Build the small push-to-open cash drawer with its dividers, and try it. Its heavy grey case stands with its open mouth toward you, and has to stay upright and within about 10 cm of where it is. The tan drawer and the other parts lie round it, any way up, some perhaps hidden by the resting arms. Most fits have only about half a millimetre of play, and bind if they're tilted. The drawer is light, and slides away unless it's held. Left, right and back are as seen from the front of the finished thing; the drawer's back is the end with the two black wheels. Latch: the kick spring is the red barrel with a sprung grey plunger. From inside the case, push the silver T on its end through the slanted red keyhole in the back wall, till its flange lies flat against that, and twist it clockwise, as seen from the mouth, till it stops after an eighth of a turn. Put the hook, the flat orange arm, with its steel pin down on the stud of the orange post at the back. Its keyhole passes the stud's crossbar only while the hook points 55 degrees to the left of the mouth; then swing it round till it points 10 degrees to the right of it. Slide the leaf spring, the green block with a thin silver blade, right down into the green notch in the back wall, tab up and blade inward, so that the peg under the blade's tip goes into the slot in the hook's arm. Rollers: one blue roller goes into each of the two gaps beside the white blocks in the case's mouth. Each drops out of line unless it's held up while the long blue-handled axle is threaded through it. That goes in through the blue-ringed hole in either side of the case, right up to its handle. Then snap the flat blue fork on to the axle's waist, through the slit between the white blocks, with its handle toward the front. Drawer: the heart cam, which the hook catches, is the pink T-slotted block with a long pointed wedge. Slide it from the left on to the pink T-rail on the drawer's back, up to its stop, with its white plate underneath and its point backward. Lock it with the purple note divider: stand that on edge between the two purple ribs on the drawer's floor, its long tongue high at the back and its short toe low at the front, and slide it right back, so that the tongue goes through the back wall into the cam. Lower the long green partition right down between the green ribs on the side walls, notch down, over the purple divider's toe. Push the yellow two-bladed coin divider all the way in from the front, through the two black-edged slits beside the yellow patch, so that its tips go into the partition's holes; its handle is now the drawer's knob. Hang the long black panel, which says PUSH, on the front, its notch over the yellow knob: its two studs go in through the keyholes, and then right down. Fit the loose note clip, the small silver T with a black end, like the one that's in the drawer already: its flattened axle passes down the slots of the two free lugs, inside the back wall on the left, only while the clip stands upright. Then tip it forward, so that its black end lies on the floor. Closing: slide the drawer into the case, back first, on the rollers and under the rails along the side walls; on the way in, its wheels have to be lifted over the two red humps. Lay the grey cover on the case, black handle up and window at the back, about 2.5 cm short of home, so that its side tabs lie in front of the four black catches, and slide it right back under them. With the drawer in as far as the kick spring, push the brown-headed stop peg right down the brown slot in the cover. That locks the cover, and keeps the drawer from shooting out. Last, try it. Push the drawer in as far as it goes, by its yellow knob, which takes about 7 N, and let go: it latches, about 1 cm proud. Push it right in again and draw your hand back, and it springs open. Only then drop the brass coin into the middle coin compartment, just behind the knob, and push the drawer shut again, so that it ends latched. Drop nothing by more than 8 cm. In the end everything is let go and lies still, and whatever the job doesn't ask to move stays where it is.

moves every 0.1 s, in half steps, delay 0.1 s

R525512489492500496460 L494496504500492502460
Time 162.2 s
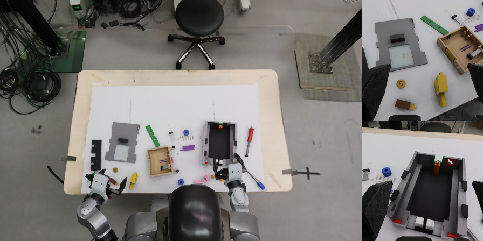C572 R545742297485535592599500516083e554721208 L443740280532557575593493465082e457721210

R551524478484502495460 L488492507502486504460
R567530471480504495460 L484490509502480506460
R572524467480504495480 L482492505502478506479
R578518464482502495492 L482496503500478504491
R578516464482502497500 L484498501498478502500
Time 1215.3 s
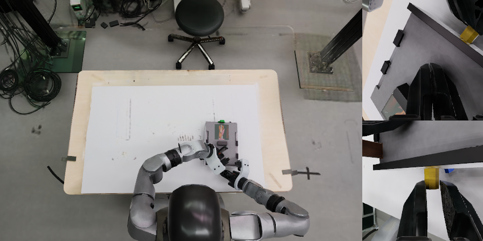C572 R543769286441565548572569496013e589703241 L549762297564577499431556453000e479712278

R503490522508504500490 L486518495496500508500
R503490522508504500490 L484518495496498508500
R503490522508504500490 L484520495496498508500
R503490522508504500490 L488518493496500508500
R503490522506504500490 L486518495496500508500
R503490522508504500490 L486520495496500508500
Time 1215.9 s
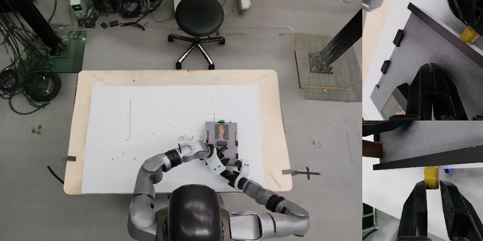C572 R543769286441565548572569496013e589703241 L549762297564577499432556453000e479712278

R502492510508504500517 L486520495496500508500
R502494500508504500517 L484520497496500508500
R500496492506502500513 L484520497496498510500
R500496496 L486518495496498510500
R498498490 L484520497496498510500
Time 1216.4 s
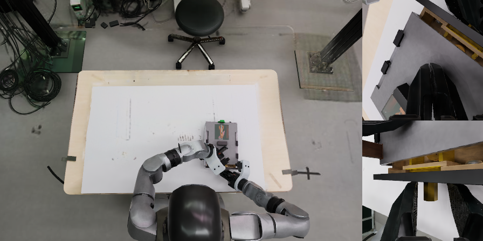C572 R544769285442564551573569497029e589703240 L549762297564577499432556453000e479712278

R497500484e497508476 L486518495496500508500
R495502480e497508472 L486518495496500508500
R495502482 L486518497496500508500
R496498490 L484520497496498510500
R495500488 L484520497496498510500
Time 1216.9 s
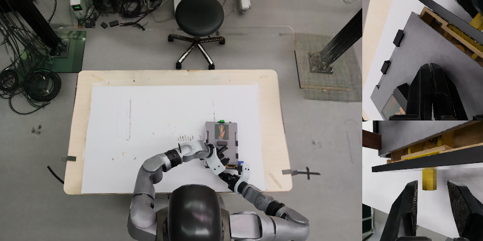C572 R544770282442563552573569497029e589704236 L549762297564577499432556453000e479712278

R496498492 L484520495496498510500
R496498494 L486518495496500508500
R496498496 L486518495496500508500
R498498496 L486518495496500508500
R496498496 L486520495496498508500
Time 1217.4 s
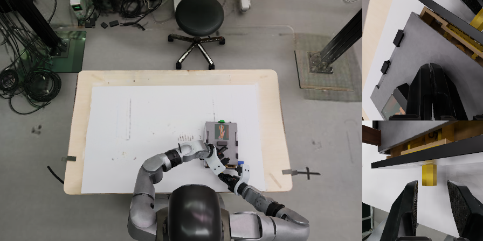C572 R544770282442563552573569497029e589704236 L549762297564577499431556453000e479712278

R496498496 L486520495496498508500
R498498496 L486518495496500508500
R498498496 L486518495496500508500
R498498496 L486518495496500508500
R498498496 L486520495496498508500
R498498496 L486520495496498508500
R498500496 L486518495496498508500
L486518495496500508500
L486518495496500508500
L486518495496500508500
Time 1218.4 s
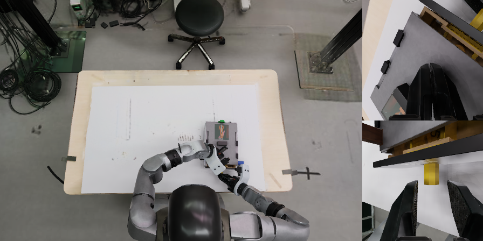C572 R543769282442563552572569497029e589704235 L549762297564577499432556453000e479712278

R510490490 L490504496498500506500
R519480481 L494488498498500502500
R527468477 L490468498
R527462481 L492450502500500496500
R516474489 L500456500502502494500
